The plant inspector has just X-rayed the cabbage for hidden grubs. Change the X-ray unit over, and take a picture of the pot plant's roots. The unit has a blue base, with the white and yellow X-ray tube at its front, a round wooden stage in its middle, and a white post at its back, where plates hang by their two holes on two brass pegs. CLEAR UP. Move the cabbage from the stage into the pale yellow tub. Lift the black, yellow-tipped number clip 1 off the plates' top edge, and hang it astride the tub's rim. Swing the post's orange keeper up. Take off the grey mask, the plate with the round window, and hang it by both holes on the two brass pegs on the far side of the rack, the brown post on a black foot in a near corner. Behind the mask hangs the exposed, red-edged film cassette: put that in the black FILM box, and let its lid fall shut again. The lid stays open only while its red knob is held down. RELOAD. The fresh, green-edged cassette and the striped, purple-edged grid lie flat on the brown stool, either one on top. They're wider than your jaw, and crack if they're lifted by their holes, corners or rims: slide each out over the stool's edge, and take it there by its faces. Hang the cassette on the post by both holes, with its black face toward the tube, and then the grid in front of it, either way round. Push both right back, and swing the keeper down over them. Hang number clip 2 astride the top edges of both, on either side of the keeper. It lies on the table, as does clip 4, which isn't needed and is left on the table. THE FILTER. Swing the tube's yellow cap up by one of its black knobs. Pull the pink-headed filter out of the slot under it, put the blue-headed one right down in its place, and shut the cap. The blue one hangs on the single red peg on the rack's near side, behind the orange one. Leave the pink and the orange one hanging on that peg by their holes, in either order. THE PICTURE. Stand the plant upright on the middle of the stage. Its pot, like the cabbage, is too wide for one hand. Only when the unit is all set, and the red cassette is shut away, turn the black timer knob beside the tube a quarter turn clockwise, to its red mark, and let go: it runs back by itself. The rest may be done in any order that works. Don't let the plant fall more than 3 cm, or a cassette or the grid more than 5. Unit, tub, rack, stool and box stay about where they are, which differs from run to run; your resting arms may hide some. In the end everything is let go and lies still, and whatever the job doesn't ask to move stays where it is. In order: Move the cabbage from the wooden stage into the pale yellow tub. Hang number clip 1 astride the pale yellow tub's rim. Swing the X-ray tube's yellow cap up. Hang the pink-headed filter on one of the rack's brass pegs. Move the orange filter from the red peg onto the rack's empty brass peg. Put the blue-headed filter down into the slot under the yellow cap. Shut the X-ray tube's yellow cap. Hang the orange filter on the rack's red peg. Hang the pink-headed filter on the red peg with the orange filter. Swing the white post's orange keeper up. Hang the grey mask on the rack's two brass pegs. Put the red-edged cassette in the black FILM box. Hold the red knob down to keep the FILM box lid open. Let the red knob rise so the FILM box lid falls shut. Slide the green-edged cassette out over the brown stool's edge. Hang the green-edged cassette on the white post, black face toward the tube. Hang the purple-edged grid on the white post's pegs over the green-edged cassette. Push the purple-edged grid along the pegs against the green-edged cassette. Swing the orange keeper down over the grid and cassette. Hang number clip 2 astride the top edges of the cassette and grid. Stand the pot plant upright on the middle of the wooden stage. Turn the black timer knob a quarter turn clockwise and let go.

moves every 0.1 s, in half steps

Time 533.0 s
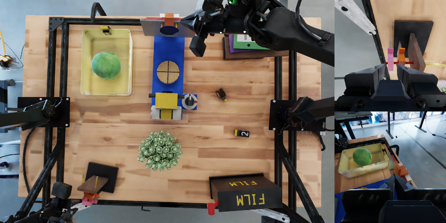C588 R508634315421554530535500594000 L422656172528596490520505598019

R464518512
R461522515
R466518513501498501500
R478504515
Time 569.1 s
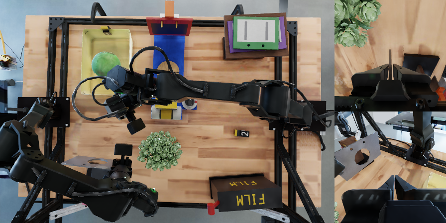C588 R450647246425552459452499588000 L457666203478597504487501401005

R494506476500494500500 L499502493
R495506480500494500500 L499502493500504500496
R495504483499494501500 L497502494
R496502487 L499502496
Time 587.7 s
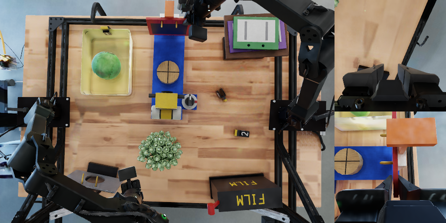C588 R512651324456590502504500600007 L468664179487597479524482404022

L521488493489474500500
L520492495492478500500
R499500490 L520490495490476498500
R498498477 L521488493490474498500
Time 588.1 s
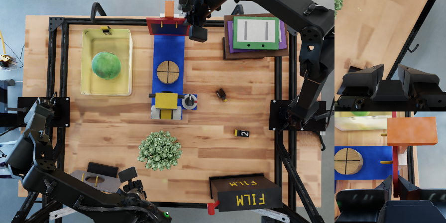C588 R512651323457590502505500600007 L473662178493595471539475411022

R499498479 L520490495490476498500
R499500476 L518492496492480500496
R499500473 L516494496493484501500
R499500470 L516492496493482501500
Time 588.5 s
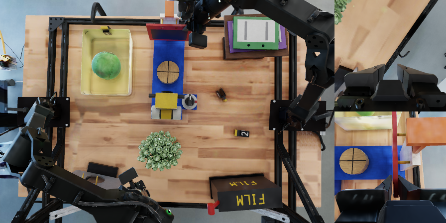C588 R512651318457590502505500600007 L476660177498594465551471419019

R498500469 L517490495493482498500
R494500470503494500494 L517492495493480498500
R491498470506490500494 L518492496492480500500
R489496471507488502494 L520490495490478501500
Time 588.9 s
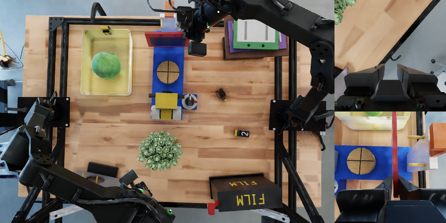C588 R511650312456590502501498600007 L480659176504592460561466429019

R492496480506490500494 L516492496493484501500
R488494481510484502494 L517492498493482501500
R484492480513478502494 L520490495492478500500
R484492480513476502494 L521488493490476498500
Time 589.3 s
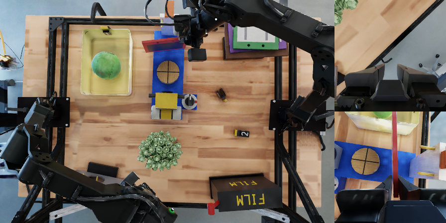C588 R508649308455589503488491599007 L484657175510589456571463440019

R482492478514476503494 L523490495490476501500
R481490480516476502494 L524488496489474500500
R483490483516478502494 L524488496489476500500
R484490480516478502494 L523490498490476501500
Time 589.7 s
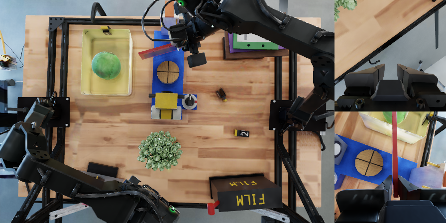C588 R505648304453588504473481594007 L489655174519586452580459456019

R482490478516476502494 L524490496490476501500
R482492478514478500494 L523492495490478501500
R482490478514478503494 L521490496490478501500
R484490480514478503494 L521490496489476500500
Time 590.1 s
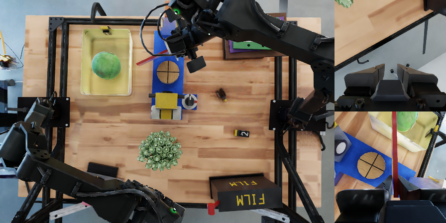C588 R502646300451587505459472587007 L494653174526583450586456472019

R484490477516478502494 L521490496489476500500
R489492486511486500494 L514494498493486501500
R489492486510486502494 L514496498493486501495
R489490483511484500494 L518492496492482500495
